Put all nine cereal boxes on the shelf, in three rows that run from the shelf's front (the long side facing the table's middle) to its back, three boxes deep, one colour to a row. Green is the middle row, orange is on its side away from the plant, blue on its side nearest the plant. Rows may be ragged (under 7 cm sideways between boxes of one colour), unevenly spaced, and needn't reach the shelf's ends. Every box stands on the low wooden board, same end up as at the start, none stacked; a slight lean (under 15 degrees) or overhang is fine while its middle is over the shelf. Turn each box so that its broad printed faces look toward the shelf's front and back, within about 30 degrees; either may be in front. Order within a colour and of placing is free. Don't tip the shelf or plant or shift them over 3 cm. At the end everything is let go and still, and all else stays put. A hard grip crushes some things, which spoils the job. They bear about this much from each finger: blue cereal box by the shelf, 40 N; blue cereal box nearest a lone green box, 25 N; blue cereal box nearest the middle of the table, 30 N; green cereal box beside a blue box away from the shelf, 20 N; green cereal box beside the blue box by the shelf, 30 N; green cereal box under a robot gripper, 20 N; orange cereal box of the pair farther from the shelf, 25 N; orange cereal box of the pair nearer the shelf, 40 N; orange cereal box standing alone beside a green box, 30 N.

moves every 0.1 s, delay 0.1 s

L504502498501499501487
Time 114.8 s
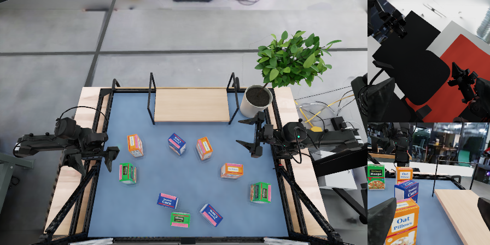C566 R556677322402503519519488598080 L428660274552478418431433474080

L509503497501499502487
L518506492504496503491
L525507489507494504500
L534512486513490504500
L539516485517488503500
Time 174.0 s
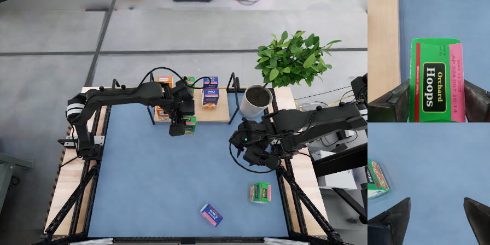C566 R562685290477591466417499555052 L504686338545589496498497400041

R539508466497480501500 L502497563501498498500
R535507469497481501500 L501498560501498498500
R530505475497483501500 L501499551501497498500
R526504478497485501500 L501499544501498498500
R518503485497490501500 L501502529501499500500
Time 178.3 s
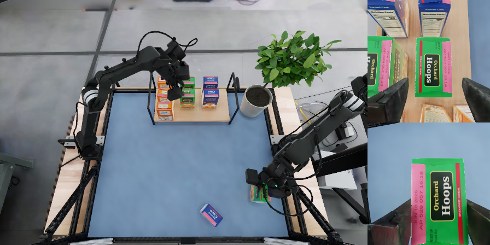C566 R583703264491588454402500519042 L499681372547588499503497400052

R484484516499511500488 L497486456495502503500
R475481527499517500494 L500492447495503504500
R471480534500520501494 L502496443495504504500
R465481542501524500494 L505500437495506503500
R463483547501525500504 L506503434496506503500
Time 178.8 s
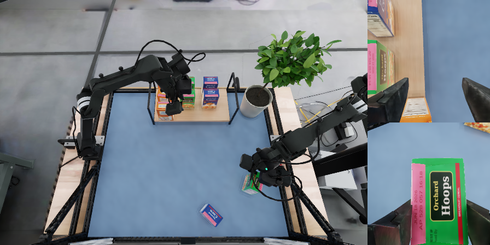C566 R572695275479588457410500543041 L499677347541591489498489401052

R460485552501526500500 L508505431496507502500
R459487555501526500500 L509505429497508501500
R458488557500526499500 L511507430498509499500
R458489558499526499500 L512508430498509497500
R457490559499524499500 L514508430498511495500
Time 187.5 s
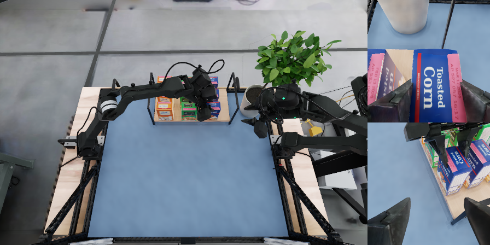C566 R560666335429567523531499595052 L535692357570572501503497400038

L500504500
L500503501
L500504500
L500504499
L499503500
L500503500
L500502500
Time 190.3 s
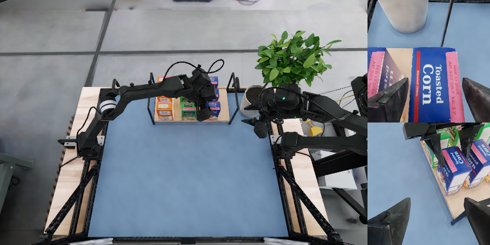C566 R560666335429567523531499595052 L534690357569573500503497400053

L476466497499499501500
L469474493499498503500
L460483491499497504500
L455488489498496505500
L450492487499495504500
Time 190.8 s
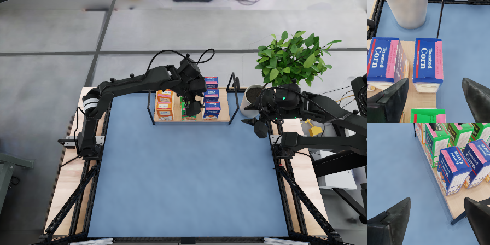C566 R560666335429567523531499595052 L520676354566575501506497400053

L447494486499495503500
L445497485499494501500
L445500485500494500500
L446502486501494498500
L448501486501494497500
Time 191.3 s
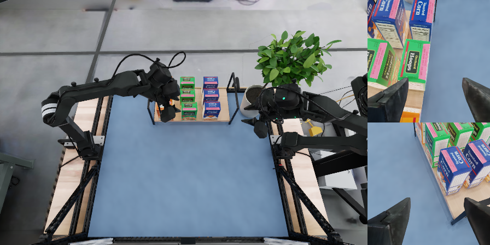C566 R560666335429567523531499595052 L493673347564577507516496401053

L452502487501494495500
L455502487501494495500
L462503489502495495500
L468501491502495495500
L477501494501497496500
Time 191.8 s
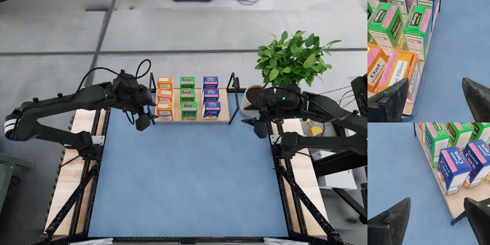C566 R560666335429567523531499595052 L471673340569571516525498403053

L484501497501498497500
L493500498
L498500498
hold
hold
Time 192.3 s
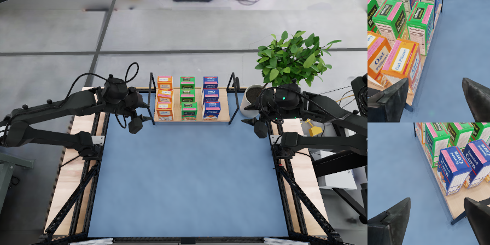C566 R560666335429567523531499595052 L465673339571568518527498404053

hold
hold
hold
hold
hold
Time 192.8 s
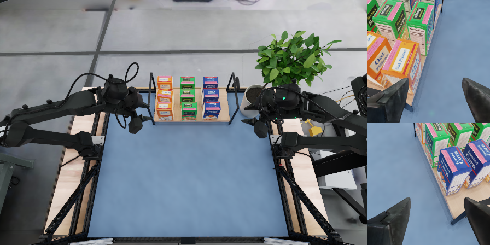C566 R560666335429567523531499595052 L465673339571568518527498404053

hold
hold
hold
hold
hold
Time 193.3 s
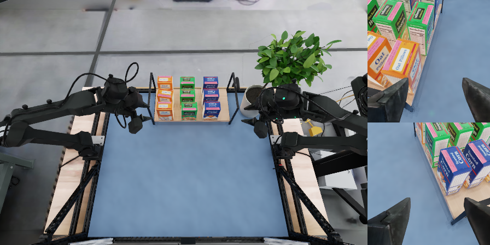C566 R560666335429567523531499595052 L465673339571568518527498404053

done
